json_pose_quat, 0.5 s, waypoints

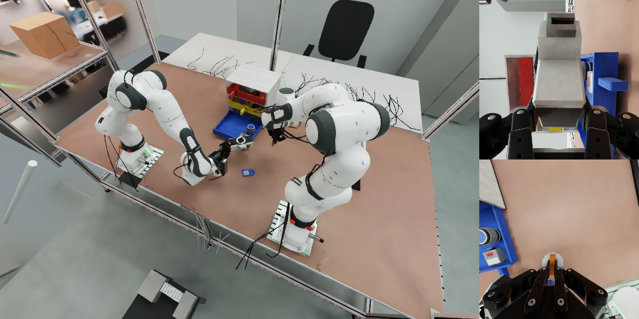R 350 -253 158, 0 1 -100, -29 -96 -1, 12. L 234 -24 131, 96 -27 -3, -3 2 -100, 43. Camera -466 -403 1069, 53 25 -81, 43 -90 0
{"right": {"position": [0.350, -0.253, 0.158], "rotation": [0.003, -0.989, 0.149, -0.002], "gripper": 0.012}, "left": {"position": [0.234, -0.024, 0.131], "rotation": [0.421, -0.431, 0.575, -0.554], "gripper": 0.043}}

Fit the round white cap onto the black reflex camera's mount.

{"right": {"position": [0.278, -0.080, 0.223], "rotation": [0.012, -0.999, -0.040, -0.001], "gripper": 0.000}, "left": {"position": [0.234, -0.024, 0.132], "gripper": 0.003}}
